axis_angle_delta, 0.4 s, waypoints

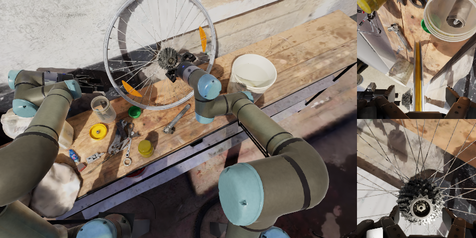R 701 79 302, 76 46 -45, -63 66 -41, 73. L 597 399 251, 28 -87 -41, 76 46 -45, 85. Camera 72 40 991, 45 0 -90, 4 -100 1

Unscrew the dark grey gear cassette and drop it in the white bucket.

right position: 1.6 1.1 -1.2; rotation: 0.16 0.95 0.26 0.1; gripper: 7.2
left rotation: -0.36 0.93 0.11 0.1; gripper: 8.4
